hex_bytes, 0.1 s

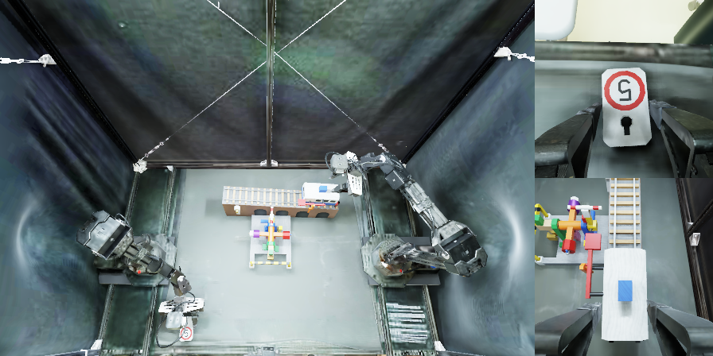R 233 960 446, -57 82 1, 2 0 100, 43. L -290 1204 -8, 4 71 -70, -100 -3 -8, 45. Camera 1228, 0 90 44, 100 0 0

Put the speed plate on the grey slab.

8008008008008008004C27A57C27767D678D81A78E
